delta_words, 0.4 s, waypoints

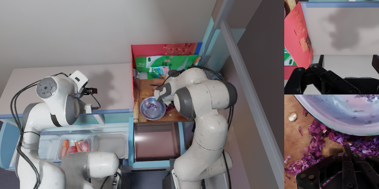R 169 1114 600, 0 100 0, -62 0 78, 0. L -313 731 448, 0 88 48, -100 2 -3, 87. Camera 1136, -2 86 51, 100 2 0

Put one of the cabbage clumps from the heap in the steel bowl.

R left 28 down 7 away 30 tipnear 1 ccw 3 open 1
